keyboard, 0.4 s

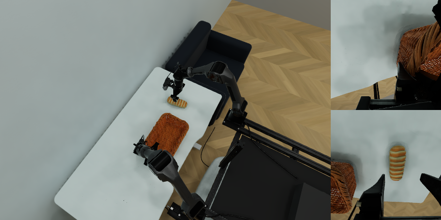R 85 1172 799, 2 100 -1, 40 0 92, 90. L -58 1212 384, 29 94 15, 49 -29 82, 13. Camera 1280, 0 86 50, 100 0 0

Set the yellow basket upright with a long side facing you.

R> x1 L> x13
